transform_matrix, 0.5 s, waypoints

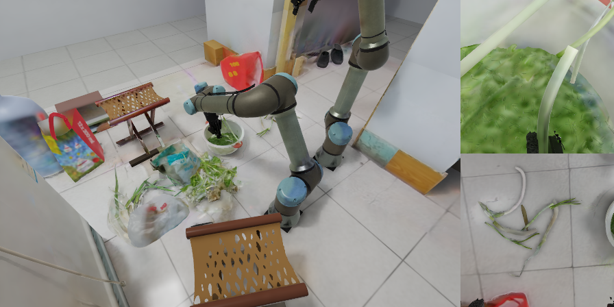R 360 -246 698, 20 -7 -98, 31 95 0, 87. L 559 110 80, -43 5 -90, -29 94 19, 10. Camera -152 790 1014, 45 -49 -74, -74 -67 0
right matrix: -0.930 0.308 0.201 0.360 0.301 0.951 -0.067 -0.246 -0.212 -0.002 -0.977 0.698; gripper: 0.087
left matrix: -0.854 -0.291 -0.432 0.559 -0.344 0.937 0.050 0.110 0.390 0.192 -0.901 0.080; gripper: 0.010

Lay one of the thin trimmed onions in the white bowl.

right matrix: -0.930 0.308 0.201 0.360 0.300 0.951 -0.068 -0.245 -0.212 -0.003 -0.977 0.698
left matrix: -0.852 -0.289 -0.436 0.558 -0.344 0.937 0.052 0.111 0.394 0.195 -0.898 0.078; gripper: 0.009
